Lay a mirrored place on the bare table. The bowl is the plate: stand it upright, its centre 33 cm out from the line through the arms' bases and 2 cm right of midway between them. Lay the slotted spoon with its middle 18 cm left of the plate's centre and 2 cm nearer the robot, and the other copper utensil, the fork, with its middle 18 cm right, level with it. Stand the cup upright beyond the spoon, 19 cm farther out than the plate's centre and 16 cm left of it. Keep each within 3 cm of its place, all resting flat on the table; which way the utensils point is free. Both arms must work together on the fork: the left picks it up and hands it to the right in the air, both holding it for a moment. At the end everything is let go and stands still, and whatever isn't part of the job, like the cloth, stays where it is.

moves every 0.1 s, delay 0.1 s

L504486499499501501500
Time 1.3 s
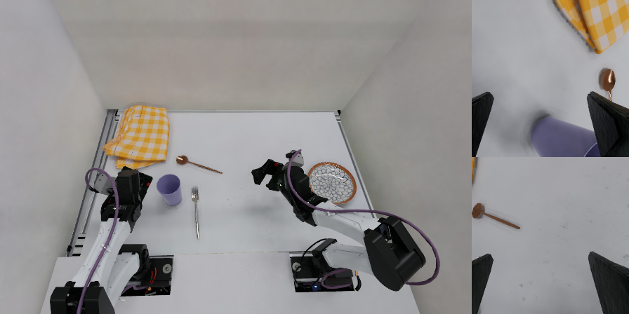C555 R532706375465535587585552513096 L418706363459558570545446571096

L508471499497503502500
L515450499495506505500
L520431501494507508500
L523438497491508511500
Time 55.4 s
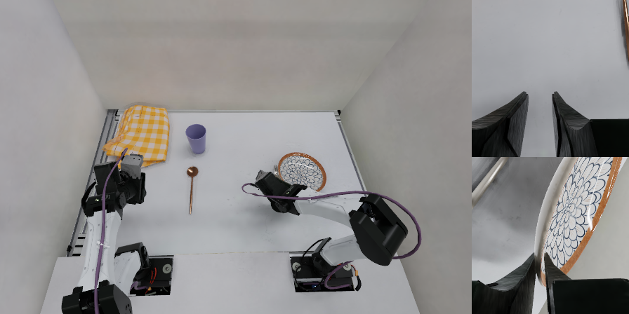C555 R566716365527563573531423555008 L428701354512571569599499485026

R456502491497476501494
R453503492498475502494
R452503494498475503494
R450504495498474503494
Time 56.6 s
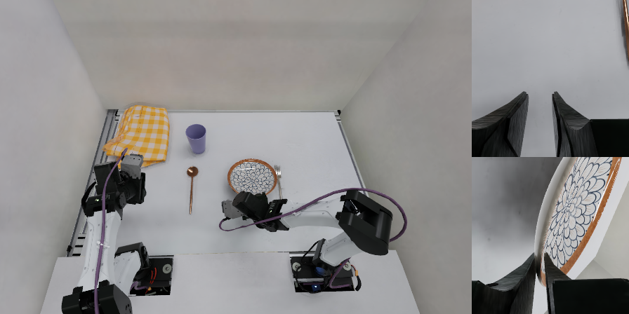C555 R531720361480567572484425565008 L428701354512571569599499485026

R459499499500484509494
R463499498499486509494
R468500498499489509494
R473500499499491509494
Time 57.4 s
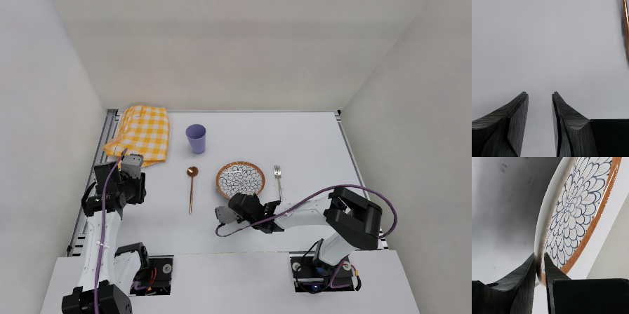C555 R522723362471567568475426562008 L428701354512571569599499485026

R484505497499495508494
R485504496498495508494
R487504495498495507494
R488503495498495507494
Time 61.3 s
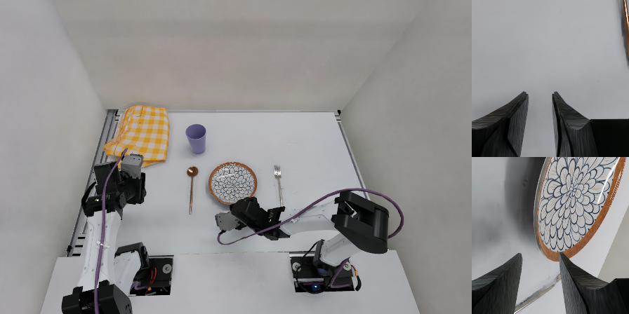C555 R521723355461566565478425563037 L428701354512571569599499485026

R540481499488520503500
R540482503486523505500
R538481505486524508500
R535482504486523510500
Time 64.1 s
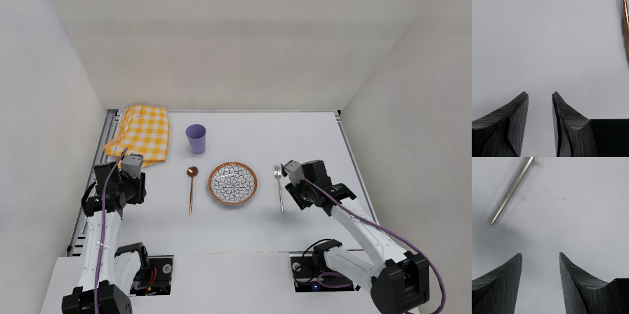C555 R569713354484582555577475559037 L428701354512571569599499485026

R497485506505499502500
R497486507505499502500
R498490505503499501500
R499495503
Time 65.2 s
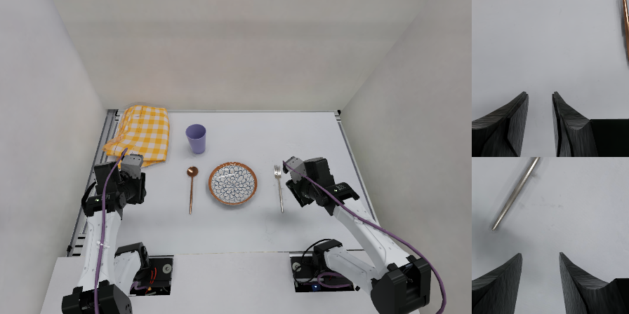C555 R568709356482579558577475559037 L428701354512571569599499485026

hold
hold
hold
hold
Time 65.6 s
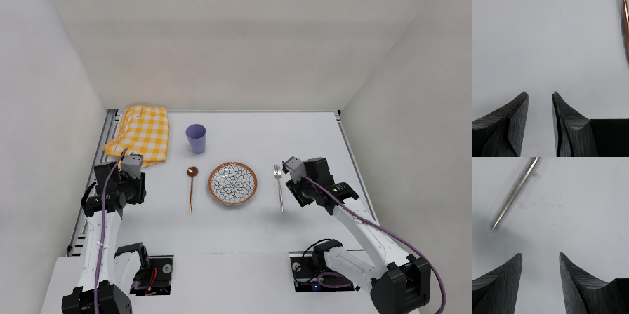C555 R568709356482580558577475559037 L428701354512571569599499485026

hold
hold
hold
hold
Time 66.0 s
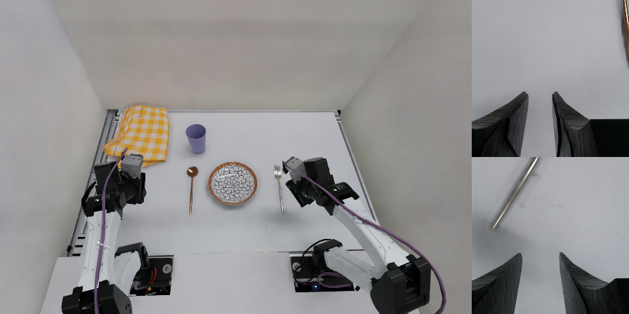C555 R568709356482580558577475559037 L428701354512571569599499485026

hold
hold
hold
hold
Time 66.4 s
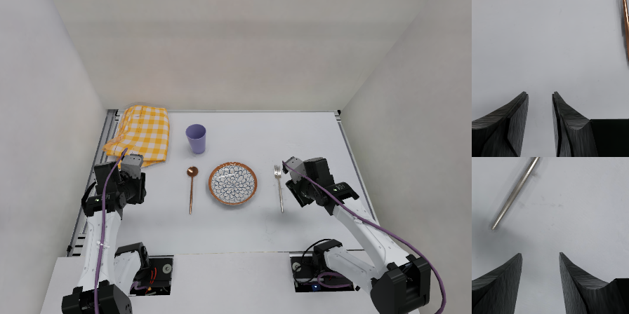C555 R568709356482580558577475559037 L428701354512571569599499485026

hold
hold
hold
hold
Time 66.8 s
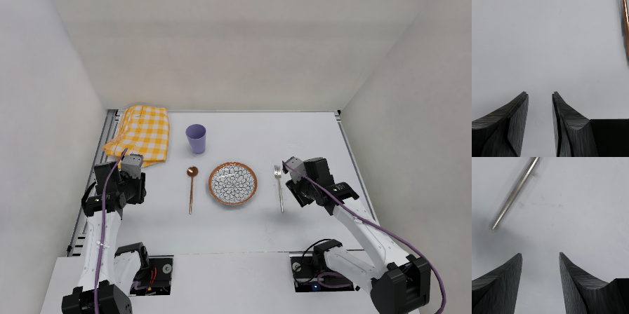C555 R568709356482580558577475559037 L428701354512571569599499485026

done
